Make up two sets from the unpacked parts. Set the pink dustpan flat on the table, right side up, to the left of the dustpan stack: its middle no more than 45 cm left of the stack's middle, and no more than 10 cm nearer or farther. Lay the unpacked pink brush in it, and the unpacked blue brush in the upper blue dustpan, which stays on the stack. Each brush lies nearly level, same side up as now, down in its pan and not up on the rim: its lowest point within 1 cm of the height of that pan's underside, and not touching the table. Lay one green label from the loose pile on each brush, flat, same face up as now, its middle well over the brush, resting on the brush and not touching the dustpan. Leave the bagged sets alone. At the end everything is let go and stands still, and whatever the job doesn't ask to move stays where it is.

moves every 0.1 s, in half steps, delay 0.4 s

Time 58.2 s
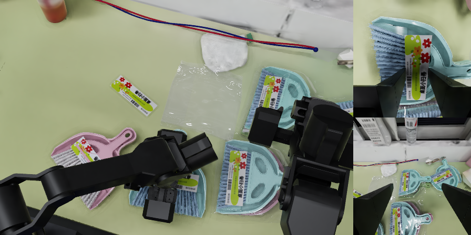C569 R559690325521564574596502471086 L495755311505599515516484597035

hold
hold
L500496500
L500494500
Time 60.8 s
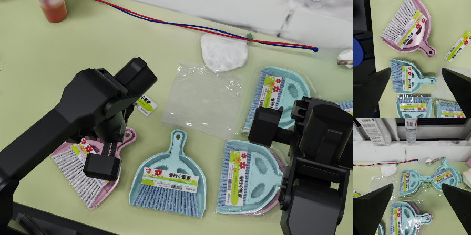C569 R559690325521564574596502471086 L470726323501600502517497599086

hold
hold
hold
hold
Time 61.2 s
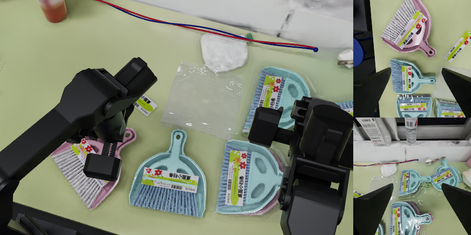C569 R559690325521564574596502471086 L470726323501600502517497599086

done
